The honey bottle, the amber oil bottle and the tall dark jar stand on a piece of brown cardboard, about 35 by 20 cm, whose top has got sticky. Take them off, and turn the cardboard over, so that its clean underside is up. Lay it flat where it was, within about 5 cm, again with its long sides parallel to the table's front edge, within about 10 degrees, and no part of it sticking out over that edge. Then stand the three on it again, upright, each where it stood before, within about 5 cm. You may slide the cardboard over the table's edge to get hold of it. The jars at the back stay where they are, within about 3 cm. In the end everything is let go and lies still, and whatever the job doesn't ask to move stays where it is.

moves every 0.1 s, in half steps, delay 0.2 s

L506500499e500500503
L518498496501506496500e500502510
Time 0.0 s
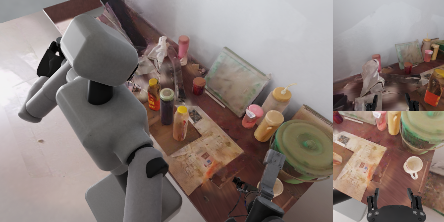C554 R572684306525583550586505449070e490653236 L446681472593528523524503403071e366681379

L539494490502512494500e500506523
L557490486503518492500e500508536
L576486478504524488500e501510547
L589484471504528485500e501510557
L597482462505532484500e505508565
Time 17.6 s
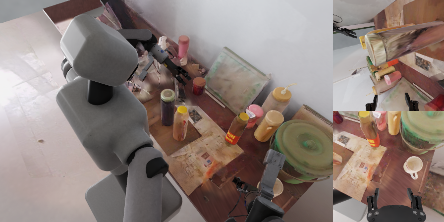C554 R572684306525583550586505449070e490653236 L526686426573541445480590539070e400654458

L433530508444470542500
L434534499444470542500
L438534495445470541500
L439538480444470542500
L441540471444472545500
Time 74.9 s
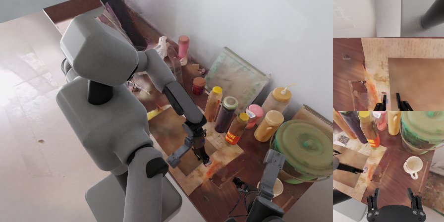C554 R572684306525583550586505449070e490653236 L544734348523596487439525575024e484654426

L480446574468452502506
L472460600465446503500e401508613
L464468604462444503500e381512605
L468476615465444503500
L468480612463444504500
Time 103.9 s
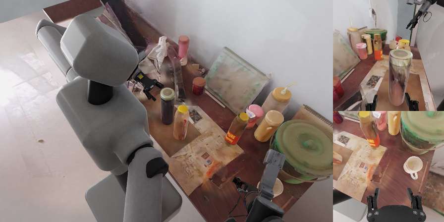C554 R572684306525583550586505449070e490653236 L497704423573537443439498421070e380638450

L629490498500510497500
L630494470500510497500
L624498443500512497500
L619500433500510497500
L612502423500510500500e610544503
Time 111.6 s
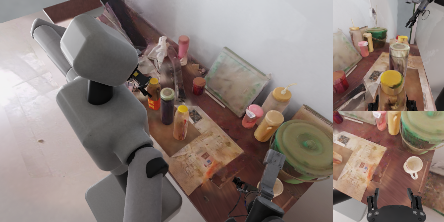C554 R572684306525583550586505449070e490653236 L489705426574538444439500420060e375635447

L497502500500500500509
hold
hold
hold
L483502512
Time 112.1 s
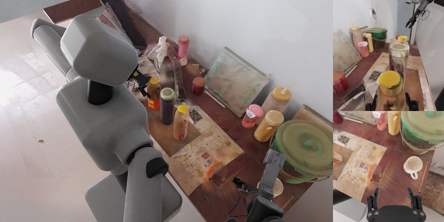C554 R572684306525583550586505449070e490653236 L488705426574538444439500420070e375634447

L470500522
L448500543
L431500555
L429488561
L433474556
L453470544
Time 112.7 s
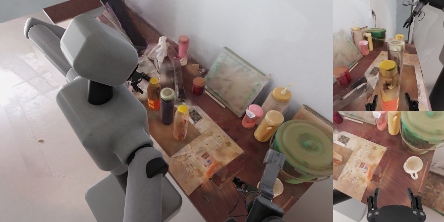C554 R572684306525583550586505449070e490653236 L477704434573537443438500421070e371631443

L470476535
L486486517
L495494509
L500496503
L500496503
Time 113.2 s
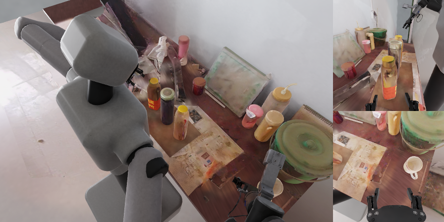C554 R572684306525583550586505449070e490653236 L468700441573538444439500421070e367628438

L502496501
L502496501
hold
hold
hold
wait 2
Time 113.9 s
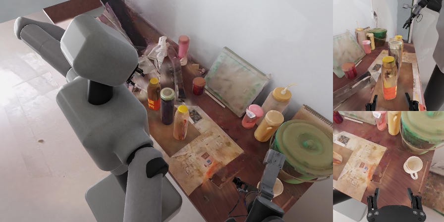C554 R572684306525583550586505449070e490653236 L468699442574538444439500420070e367628438

hold
hold
hold
hold
hold
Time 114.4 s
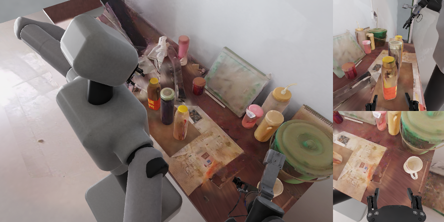C554 R572684306525583550586505449070e490653236 L468699442574538444439500420070e367628438

hold
hold
hold
hold
hold
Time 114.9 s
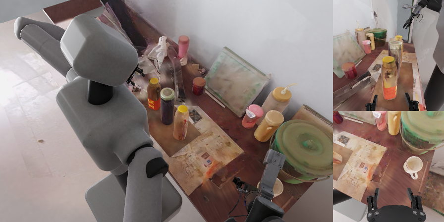C554 R572684306525583550586505449070e490653236 L468699442574538444439500420070e367628438

done
